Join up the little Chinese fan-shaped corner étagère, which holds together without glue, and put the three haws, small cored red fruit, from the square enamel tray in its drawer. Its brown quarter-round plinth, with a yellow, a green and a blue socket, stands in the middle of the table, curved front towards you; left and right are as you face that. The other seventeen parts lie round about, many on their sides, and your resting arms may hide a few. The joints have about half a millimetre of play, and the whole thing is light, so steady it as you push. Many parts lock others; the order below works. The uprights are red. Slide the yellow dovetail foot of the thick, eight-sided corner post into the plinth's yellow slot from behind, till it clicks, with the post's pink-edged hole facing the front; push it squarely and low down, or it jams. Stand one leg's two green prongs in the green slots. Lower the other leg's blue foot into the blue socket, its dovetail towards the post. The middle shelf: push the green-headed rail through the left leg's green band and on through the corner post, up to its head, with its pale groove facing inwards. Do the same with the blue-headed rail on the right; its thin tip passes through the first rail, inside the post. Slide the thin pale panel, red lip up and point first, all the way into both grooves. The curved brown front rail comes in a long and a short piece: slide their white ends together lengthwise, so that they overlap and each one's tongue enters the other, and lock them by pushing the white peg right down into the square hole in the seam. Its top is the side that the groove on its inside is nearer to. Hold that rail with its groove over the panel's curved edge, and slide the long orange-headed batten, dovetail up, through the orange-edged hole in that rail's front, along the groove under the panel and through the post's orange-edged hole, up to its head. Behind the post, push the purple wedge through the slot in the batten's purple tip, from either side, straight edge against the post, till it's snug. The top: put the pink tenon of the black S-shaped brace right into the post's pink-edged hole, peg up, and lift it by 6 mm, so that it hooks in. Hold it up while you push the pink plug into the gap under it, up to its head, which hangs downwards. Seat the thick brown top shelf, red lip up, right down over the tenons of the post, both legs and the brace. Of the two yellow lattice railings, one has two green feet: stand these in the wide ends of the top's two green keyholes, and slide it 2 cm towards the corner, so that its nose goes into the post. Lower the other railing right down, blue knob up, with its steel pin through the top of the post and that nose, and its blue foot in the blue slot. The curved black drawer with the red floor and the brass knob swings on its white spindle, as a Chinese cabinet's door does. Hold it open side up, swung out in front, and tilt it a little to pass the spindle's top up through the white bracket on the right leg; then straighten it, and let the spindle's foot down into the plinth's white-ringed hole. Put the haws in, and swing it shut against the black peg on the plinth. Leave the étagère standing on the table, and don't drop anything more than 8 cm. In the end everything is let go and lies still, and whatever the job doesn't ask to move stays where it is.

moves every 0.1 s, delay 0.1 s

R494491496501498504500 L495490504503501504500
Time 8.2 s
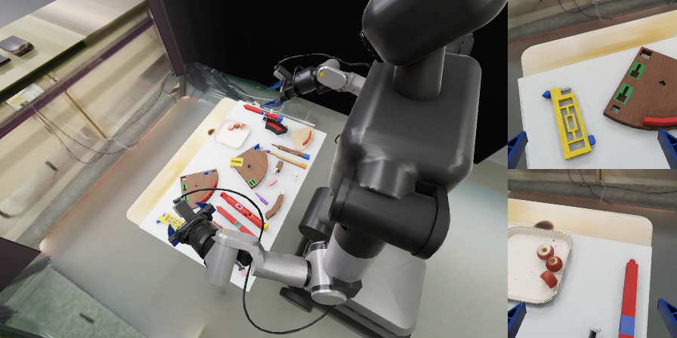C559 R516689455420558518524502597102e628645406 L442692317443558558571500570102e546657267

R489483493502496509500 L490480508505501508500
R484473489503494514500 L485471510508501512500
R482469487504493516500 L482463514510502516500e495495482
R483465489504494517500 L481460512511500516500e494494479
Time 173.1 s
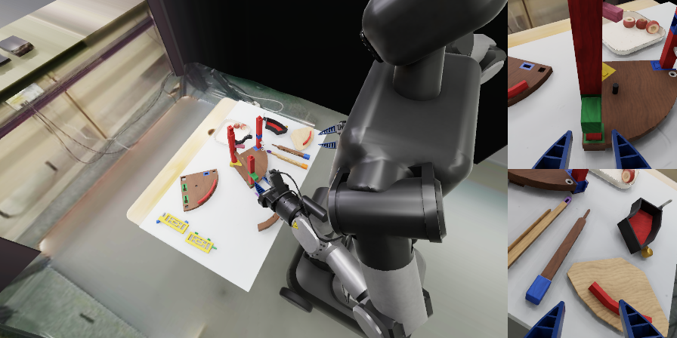C559 R574707407419554525506467594042e664610403 L507699353448541575582500557031e573644246

R498521483489514506500
R496519484489512505500
R496511490493507503500
R495509492494506503500
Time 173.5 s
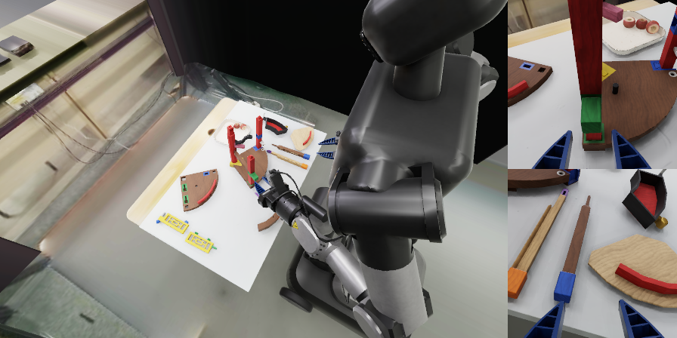C559 R574714400421552531526483595042e662619395 L507699353448541575582500557031e573644246

R494509494494507503500
R494509492494506503500
R495507494495505502500
R497504496497503501500
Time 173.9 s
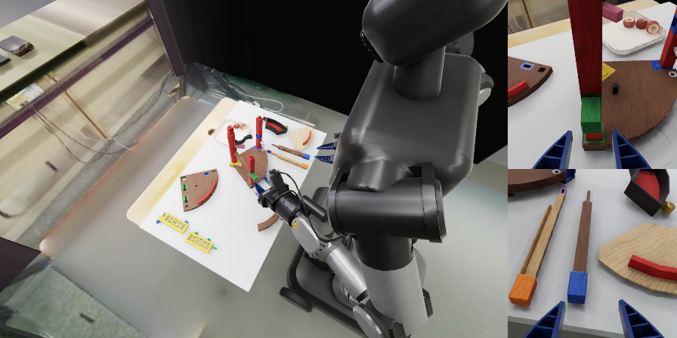C559 R572718398422552534535492593042e660623391 L507699353448541575582500557031e573644246

R497503497497502501500
R497504496497503501500
R496504495496503502500
R496504495496503502500
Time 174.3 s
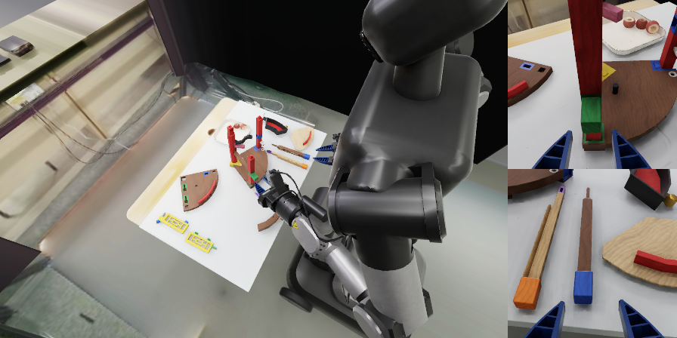C559 R571719396422552535539497592042e660625390 L507698353448541575582500557031e573644246

R496504497498502501500
R497502498
hold
hold
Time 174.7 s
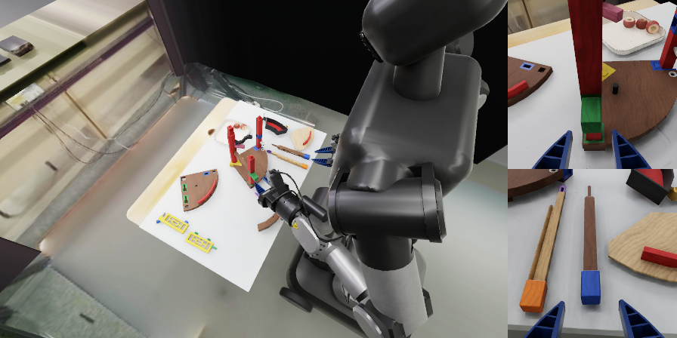C559 R570720395422552535541500591042e659627389 L507698353448541575582500557031e573644246

hold
R493506502500500500492
R489510504500500500492
R487509506
R490508505
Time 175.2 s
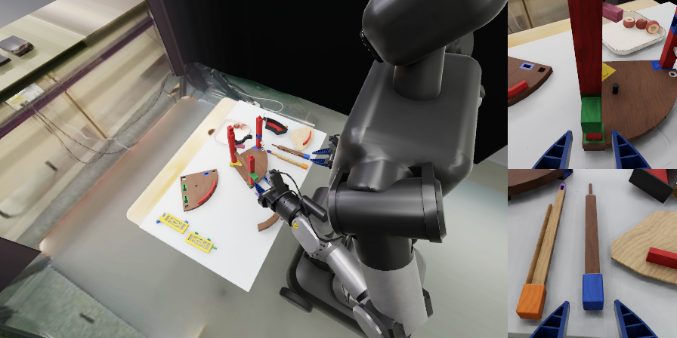C559 R567723396422552535541501591034e657629389 L507698353448541575582500557031e573644246

R494505503
R496504503
R495504503
R494504503
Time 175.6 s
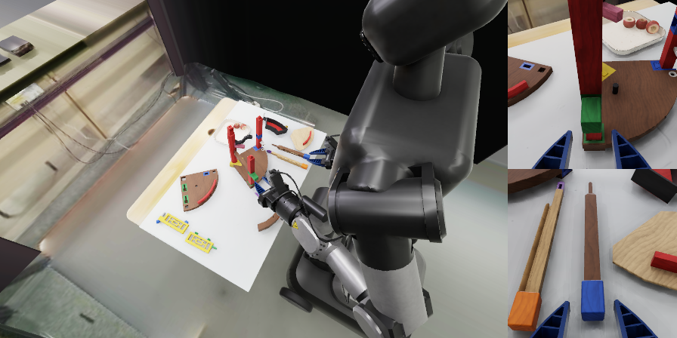C559 R565725397422552535541500591034e655631389 L507698353448541575582500557031e573644246

R494505503
R495505503
R495504503
R497502502500501500466
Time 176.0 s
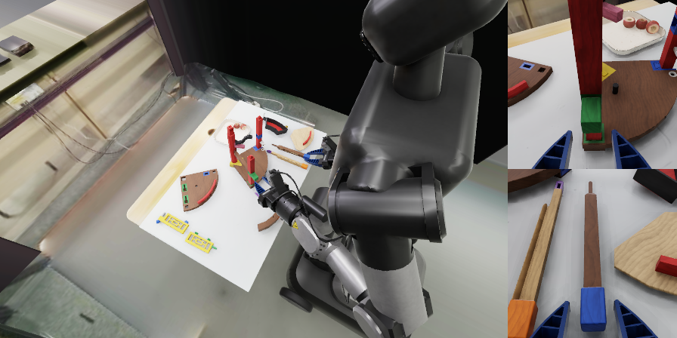C559 R563726398422552535541500591034e654633389 L507698353448541575582500557031e573644246

R499501501500501500466
R500500500500500500481
R501500501500500500484
R501500501500500500484
